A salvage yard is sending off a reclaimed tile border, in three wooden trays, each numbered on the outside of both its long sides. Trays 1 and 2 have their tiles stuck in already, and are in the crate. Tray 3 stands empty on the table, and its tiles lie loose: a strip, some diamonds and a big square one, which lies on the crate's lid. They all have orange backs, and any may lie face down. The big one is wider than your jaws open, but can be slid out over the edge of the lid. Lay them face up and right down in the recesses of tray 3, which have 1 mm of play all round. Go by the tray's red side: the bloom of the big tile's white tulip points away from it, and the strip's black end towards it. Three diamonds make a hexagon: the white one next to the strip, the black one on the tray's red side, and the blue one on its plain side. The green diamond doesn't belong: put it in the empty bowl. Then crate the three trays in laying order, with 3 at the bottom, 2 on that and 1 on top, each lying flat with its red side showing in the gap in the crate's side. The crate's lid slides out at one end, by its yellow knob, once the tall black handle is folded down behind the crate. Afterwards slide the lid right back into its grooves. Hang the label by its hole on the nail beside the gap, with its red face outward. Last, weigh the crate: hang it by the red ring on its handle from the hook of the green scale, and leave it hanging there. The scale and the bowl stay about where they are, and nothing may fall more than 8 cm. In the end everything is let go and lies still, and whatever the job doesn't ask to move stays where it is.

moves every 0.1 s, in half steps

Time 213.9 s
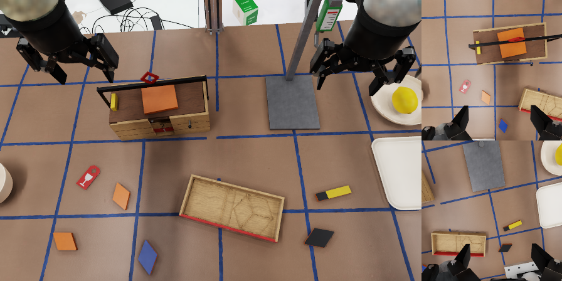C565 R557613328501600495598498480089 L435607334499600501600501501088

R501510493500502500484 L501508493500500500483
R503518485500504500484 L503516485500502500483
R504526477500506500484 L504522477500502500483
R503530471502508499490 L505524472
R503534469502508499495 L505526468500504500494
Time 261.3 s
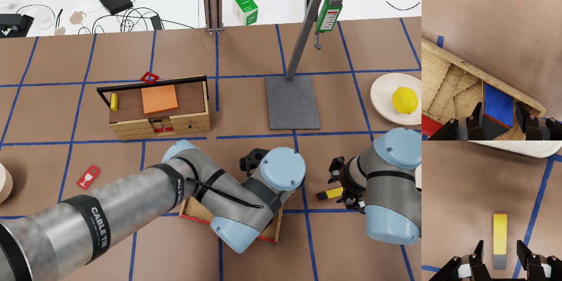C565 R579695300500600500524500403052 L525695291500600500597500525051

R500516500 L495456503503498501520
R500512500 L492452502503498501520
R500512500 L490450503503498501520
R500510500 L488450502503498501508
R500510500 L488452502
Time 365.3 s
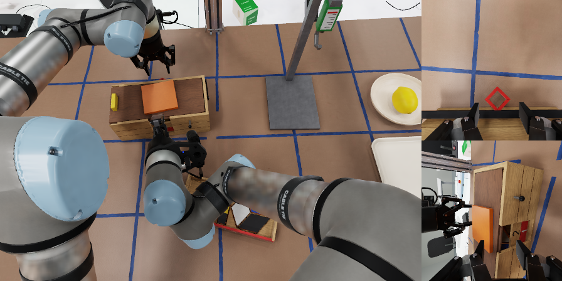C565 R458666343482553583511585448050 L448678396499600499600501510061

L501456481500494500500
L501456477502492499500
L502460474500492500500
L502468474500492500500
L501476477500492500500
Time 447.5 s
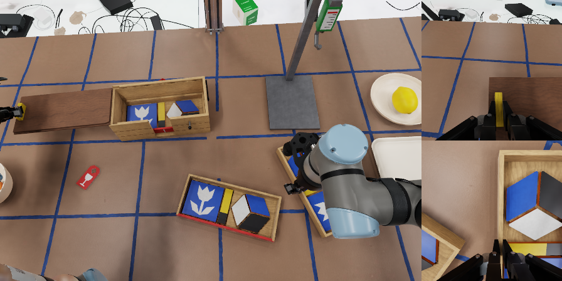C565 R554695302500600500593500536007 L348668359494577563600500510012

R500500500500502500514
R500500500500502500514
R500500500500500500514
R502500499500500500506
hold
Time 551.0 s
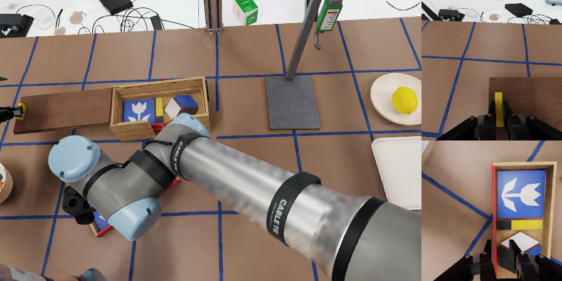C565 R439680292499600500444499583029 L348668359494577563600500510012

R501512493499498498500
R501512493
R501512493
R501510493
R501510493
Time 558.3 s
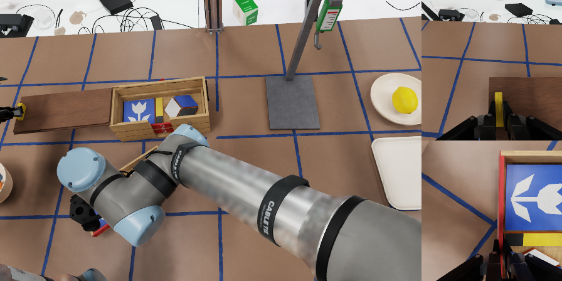C565 R439687290500600500442500581007 L348668359494577563600500510012

R498448501
R498448501
R496446502
R496444502
R496442502
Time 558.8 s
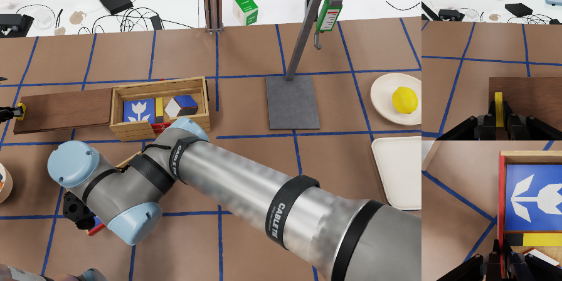C565 R439680290500600500442500581007 L348668359494577563600500510012

R496442502
R498442501
R498452501
R497452504
R499452507
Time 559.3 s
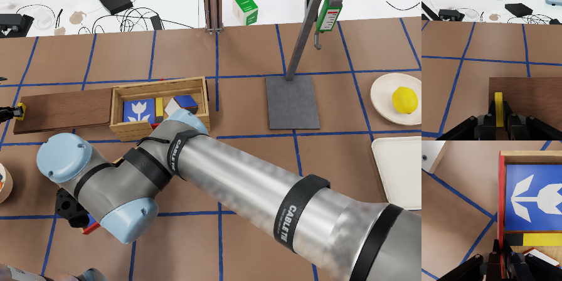C565 R439674290500600500442500581007 L348668359494577563600500510012

R499448510500502500494
R500446512
R500444513
R500450512
R503460521501506502494
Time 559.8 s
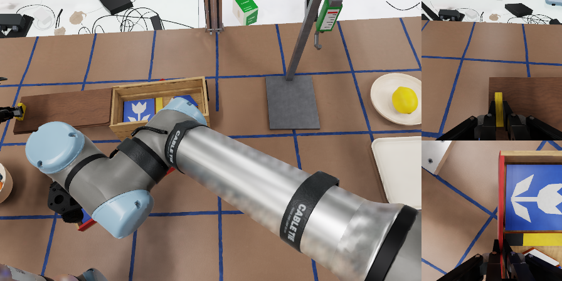C565 R439667292501600499443501582007 L348668359494577563600500510012

R505470529501508502494
R508476539501510502494
R509480545501512502494
R508484548501512502494
R509486550500512500494
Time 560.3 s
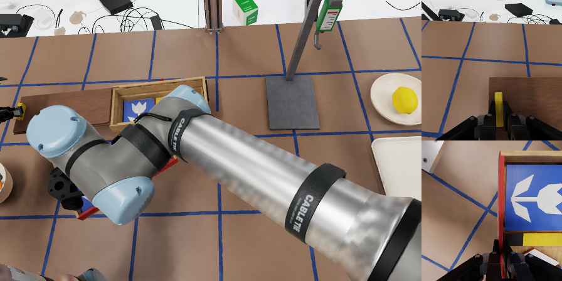C565 R440664296500600500446500584007 L348668359494577563600500510012

R507490542500510500494
R507492542500510500494
R507494542500510500494
R509496545500512500494
R510496547501512502494
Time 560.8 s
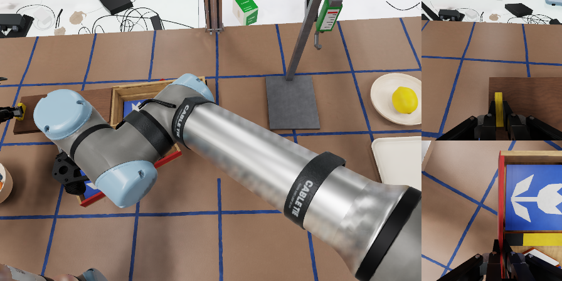C565 R442664303501600499451501587007 L348668359494577563600500510012

R511496549501512502494
R511496549501512502494
R509496550500512500494
R508496544500512500494
R508496544500512500494
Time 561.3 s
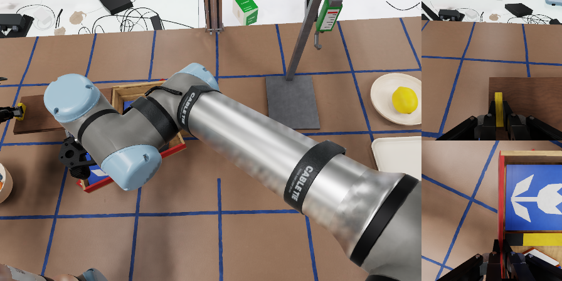C565 R444664310500600500457501590007 L348668359494577563600500510012

R509496545500512500494
R510496547500512500494
R509496550500512500494
R509496550500512500494
R509496550501512502494
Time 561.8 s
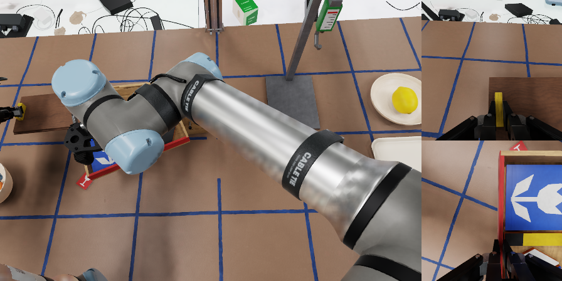C565 R445664317501600499462501593007 L348668359494577563600500510012

R510496552501512502494
R508496544501510502494
R508496544500510500494
R509496545500510500494
R510496547500512500494
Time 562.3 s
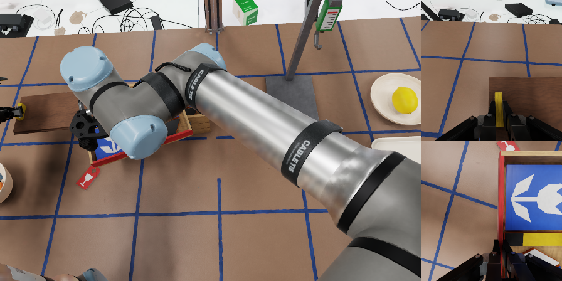C565 R446663324500600499467501594007 L348668359494577563600500510012

R511496549500512500494
R511496549500512500494
R511496549502512499494
R511496549502512499494
R508496544503512501494
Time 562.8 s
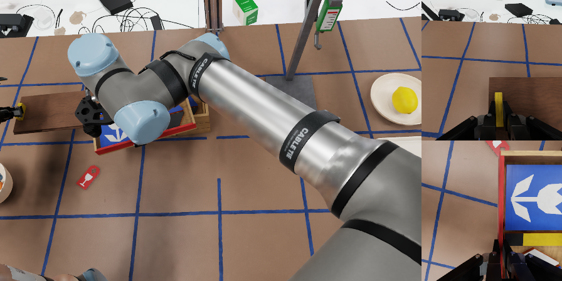C565 R448663331501600499473501596007 L348668359494577563600500510012

R509496545501512502494
R509496545501512502494
R510496547500512500494
R510496547500512500494
R509496545500510500494
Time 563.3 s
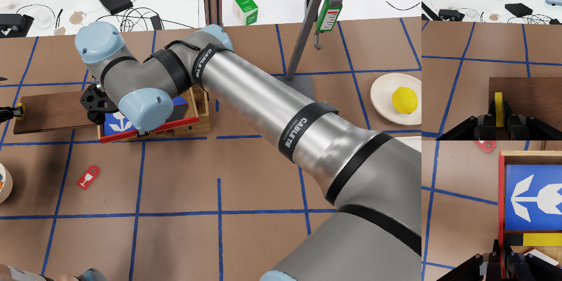C565 R449663337500600500478500598007 L348668359494577563600500510012

R510496543500510500494
R509496541500510500494
R507496537500510500494
R507496533500508500494
R506496528501506502494
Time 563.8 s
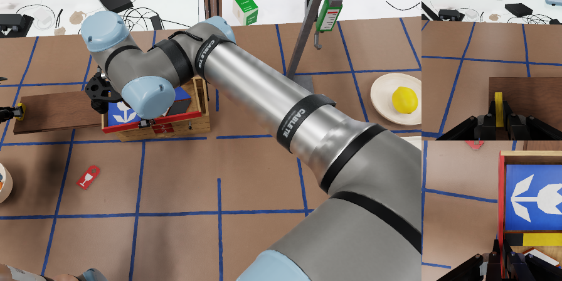C565 R451663343501600499483501599007 L348668359494577563600500510012

R504498525501506502494
R504500523
R503500521500506500494
R502500520
R503500519
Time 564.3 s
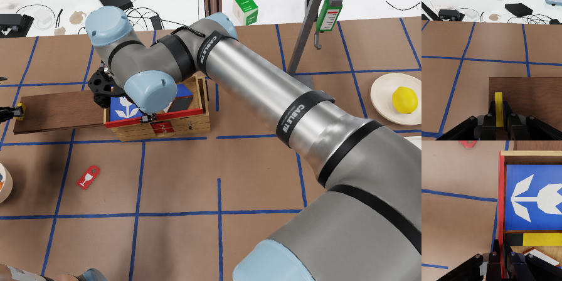C565 R451664346500600499486501599007 L348668359494577563600500510012

R502500517500504500494
R503500514
R503500514
R502500512501504502494
R502500512
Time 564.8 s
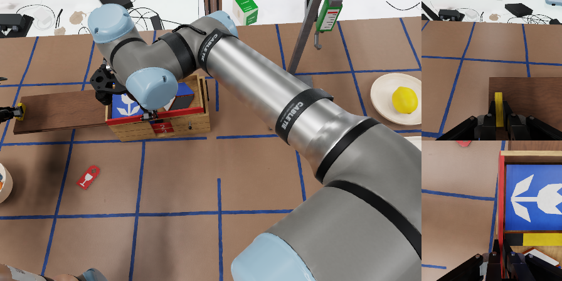C565 R452664348500600499487501599007 L348668359494577563600500510012

R501500511
R500500512
R500498512
R500498512502502499494
R501498511
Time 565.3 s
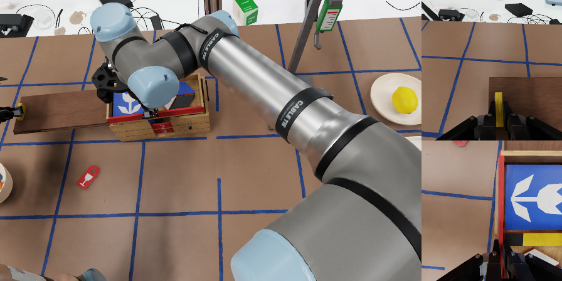C565 R452665349500600499488501599007 L348668359494577563600500510012

R500498509502504499494
R502498508
R502498508
R501498511
R500498509
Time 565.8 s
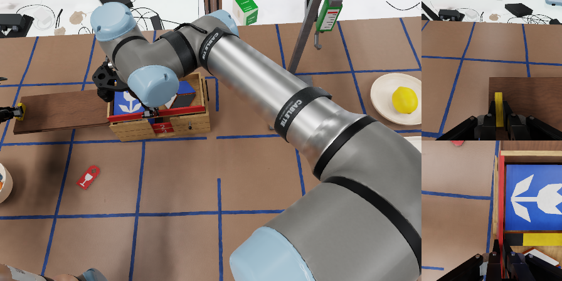C565 R452665350500600500490500599007 L348668359494577563600500510012

R501498506
R500498504
R500498504
R499498503
hold
hold
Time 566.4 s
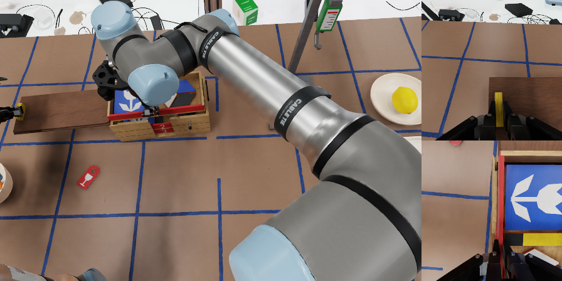C565 R452665351500600500490500599007 L348668359494577563600500510012

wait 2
R500504500
R497510499
R497518499
R498526501
R499530498
R499532498
R499530498
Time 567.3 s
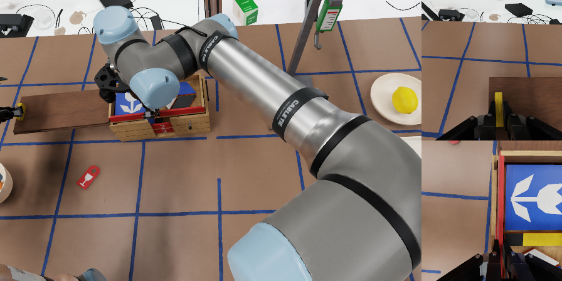C565 R452668352500600500490500600007 L348668359494577563600500510012

R499530498
R499528498
R501526497
R501524497
R501522497
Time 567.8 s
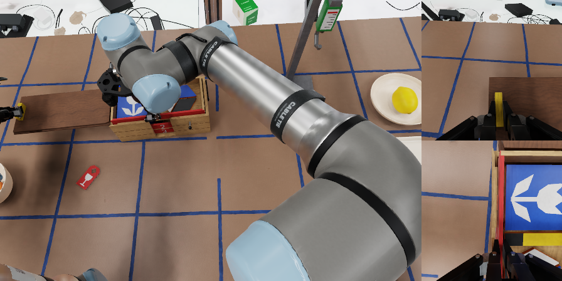C565 R452672351500600500490500600007 L348668359494577563600500510012

R499520498
R500518500
R500516500
R500514500
R501514497
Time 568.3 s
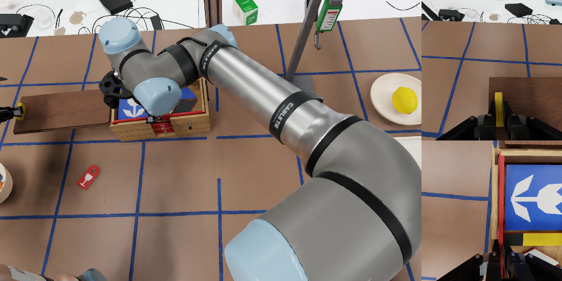C565 R452674352500600500490500600007 L348668359494577563600500510012

R501512497
R501512497
R500512500
R500510500
R500510500
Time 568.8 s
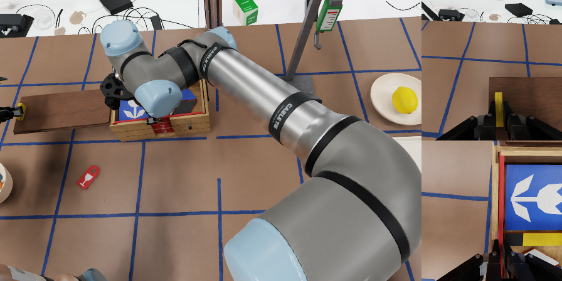C565 R452675351500600500490500600007 L348668359494577563600500510012

R500510500
R501510497
R501512497
R501512497
R502512499
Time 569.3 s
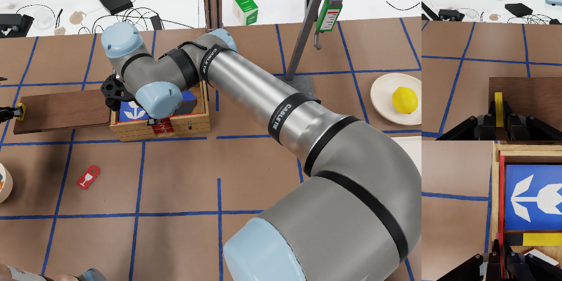C565 R452677351500600500490500600007 L348668359494577563600500510012

R500510500
R500508500
R500506500
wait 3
L505498497
L511498494
L520498496
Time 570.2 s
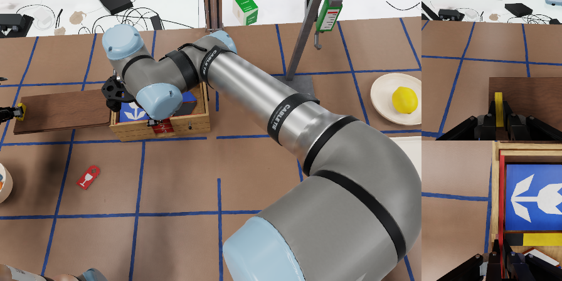C565 R452678351500600500490500599007 L348668358494577563600500510012

L529496498
L535496501
L540496503
L543496504
L548498504
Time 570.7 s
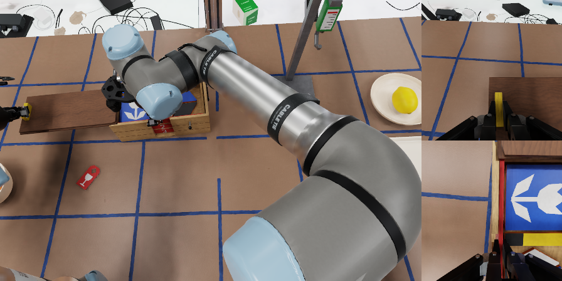C565 R452678351500600500490500599007 L354667358494577563600500510012

L546498505
L548498504
L549498505
L549498505
L546498505
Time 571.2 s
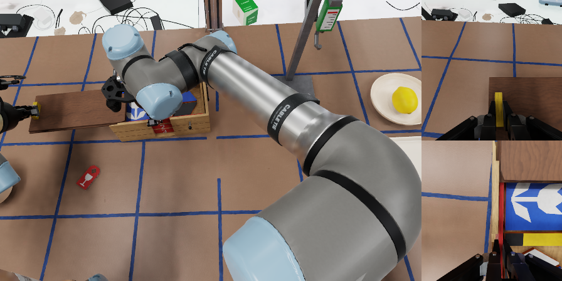C565 R452678351500600500490500599007 L361667359494577563600500510012

L546498505
L546498505
L543498504
L540498503
L536498503
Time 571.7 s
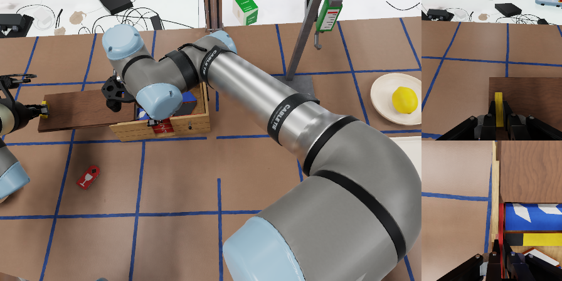C565 R452678351500600500490500599007 L367667360494577563600500510012

L534498504
L529498503
L527498504
L524498503
L522500502
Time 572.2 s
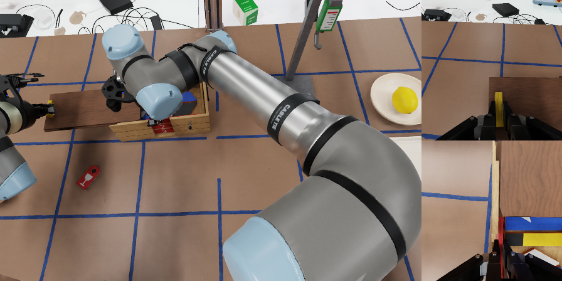C565 R452678351500600500490500599007 L371667360494577563600500510012

L520500503
L519498501
L517498502
L514498501
L514498501
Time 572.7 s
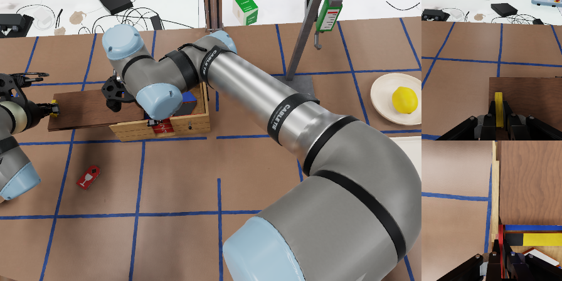C565 R452678351500600500490500599007 L374667360494577563600500510012

L513498502
L512498500
L510498501
L510498501
L510498501
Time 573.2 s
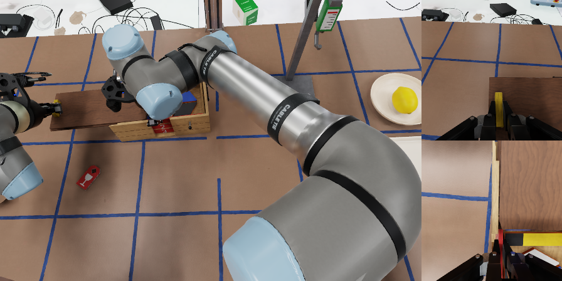C565 R452678351500600500490500599007 L376667361494577563600500510012

L510498501
L510500501
L509500500
L509500500
L509500500
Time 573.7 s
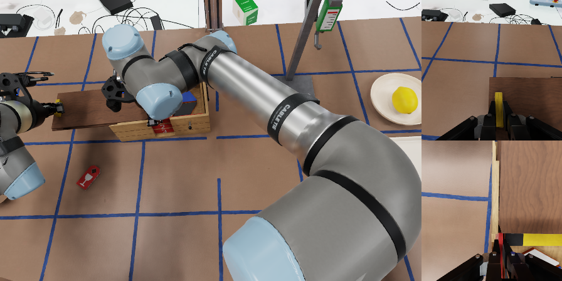C565 R452678351500600500490500599007 L377667361494577563600500510012

L509500500
L509498500
L507498501
L504498500
hold
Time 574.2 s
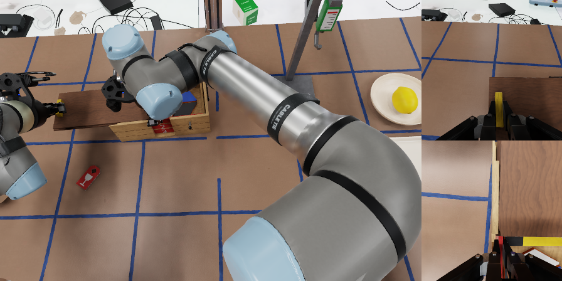C565 R452678351500600500490500599007 L378667361494577563600500510012

hold
hold
R502500499500502500514 L500500500502500499514
R502500499500502500512
R502500499500502500512
R502500499500502500512
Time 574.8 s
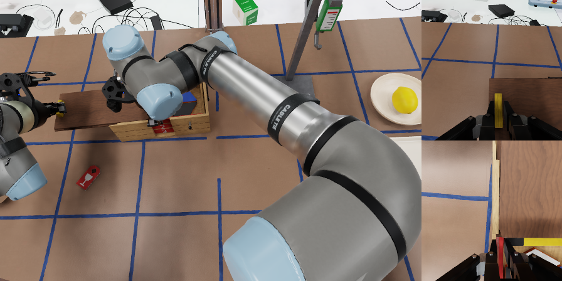C565 R452678351500600500490500600017 L378667361494577564600500510021

hold
L500502500498500501490
R498496501 L500502500498500501490
R498496501 L500502500498500501490
R498496501
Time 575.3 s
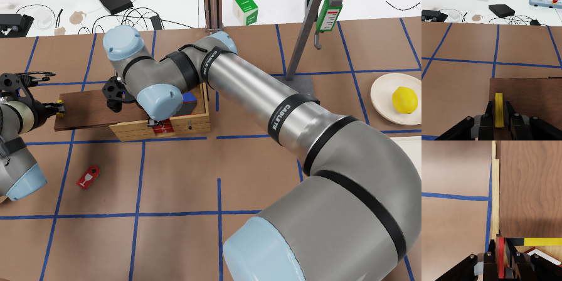C565 R452678351500600500491500600019 L378667361494577564599500510018

R498496501
R498496501
hold
hold
hold
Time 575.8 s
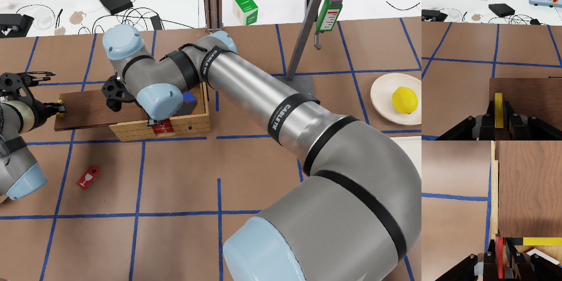C565 R452678352500600500491500600019 L378667361494577563600500510016

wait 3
R499490498
R499478498
R499466498
R500458500
R500452500
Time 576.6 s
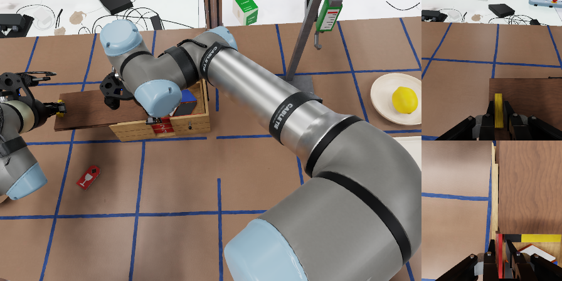C565 R452674351500600500491500600019 L378667361494577564600500510016

R500452500
R510456497
R519462494
R529466491
R537472489
